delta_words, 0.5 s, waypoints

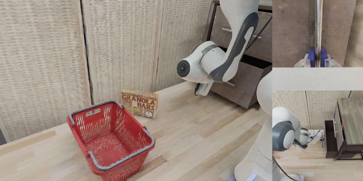R 421 408 831, 76 38 52, -31 93 -22, 11. Camera 544, 1 51 86, 100 -3 0

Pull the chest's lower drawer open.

R left 57 up 2 near 39 tipaway 0 close 8
